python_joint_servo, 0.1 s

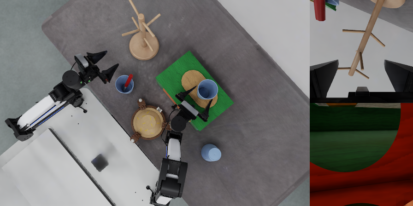R joints 37 110 44 66 30 0, 438 -79 146, 99 14 -4, -14 99 0, 87. L joints -3 1 7 -8 0 -21, 239 288 185, 100 -5 -8, 2 93 -37, 87. Camera 176 -70 1286, 7 9 -99, 75 -66 0
right.servo_j([0.653, 1.925, 0.768, 1.148, 0.516, 0.005])
right.gripper.move(0.087)
left.servo_j([-0.057, 0.023, 0.127, -0.143, -0.008, -0.369])
left.gripper.move(0.087)

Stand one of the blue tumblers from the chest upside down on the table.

right.servo_j([0.639, 1.954, 0.800, 1.134, 0.504, 0.004])
